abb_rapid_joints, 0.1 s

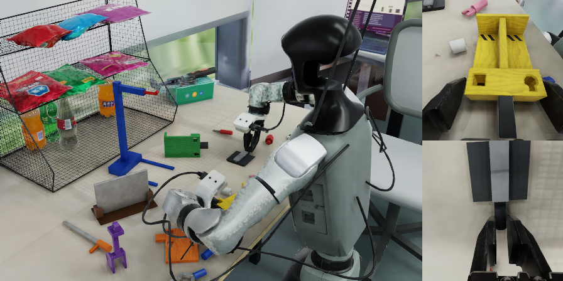R joints -58 -64 55 36 9 -4 74, 299 -253 14, 2 25 -97, 100 -3 1, 14. L joints -37 54 -48 7 -27 -9 -66, 199 48 12, -23 -80 -55, -96 27 1, 82. Camera -261 819 710, 48 -73 -49, -84 -55 0
T_ROB_R: MoveAbsJ [-57.6,-63.6,54.8,36.5,8.6,-3.6,74.2], vmax, fine, tool0;
T_ROB_R: g_MoveTo 13.9;
T_ROB_L: MoveAbsJ [-36.5,54.1,-48.0,7.1,-26.5,-8.6,-66.2], vmax, fine, tool0;
T_ROB_L: g_MoveTo 82.0;

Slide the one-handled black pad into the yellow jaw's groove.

T_ROB_R: g_MoveTo 0.0;
T_ROB_L: MoveAbsJ [-36.4,54.2,-48.0,6.8,-26.5,-8.5,-66.1], vmax, fine, tool0;
T_ROB_L: g_MoveTo 42.0;
